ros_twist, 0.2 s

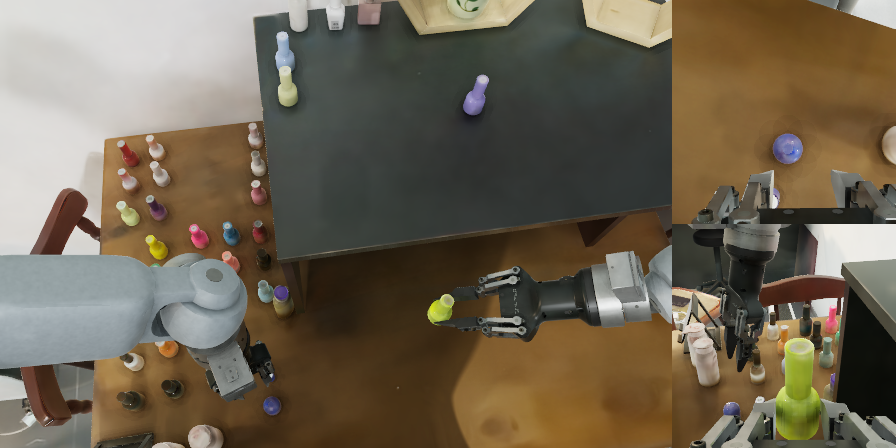R 291 -188 294, 16 87 -47, 98 -18 0, 29. L 250 92 121, -20 -7 -98, -34 94 0, 39. Camera 114 -19 995, 42 -6 -91, -14 -99 0

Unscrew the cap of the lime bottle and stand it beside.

right_twist: {linear: {x: -0.027, y: 0.087, z: -0.116}, angular: {x: 0.00, y: 0.00, z: 0.00}}
right_gripper: {position: 0.000}
left_twist: {linear: {x: -0.011, y: -0.014, z: 0.001}, angular: {x: 0.02, y: -0.12, z: -0.70}}
left_gripper: {position: 0.040}
